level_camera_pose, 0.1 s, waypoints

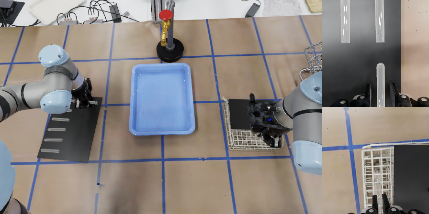R 310 669 199, 0 100 0, 4 0 100, 10. L -330 788 382, 0 100 0, 11 0 99, 31. Camera 806, -3 91 41, 100 3 0
R578667300500600500504500600010 L417697346500600500511500599031

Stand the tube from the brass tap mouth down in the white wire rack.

R578673300500600500505500600000 L417697346500600500511500599030
